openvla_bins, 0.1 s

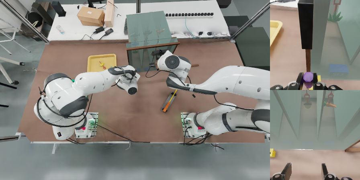R 173 -209 861, -5 -19 98, 99 -14 3, 52. L -45 -172 1045, -9 -52 85, 99 -16 0, 17. Camera 1051, -2 -32 -95

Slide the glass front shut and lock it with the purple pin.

128 128 128 128 128 128 153 129 126 129 128 128 128 0
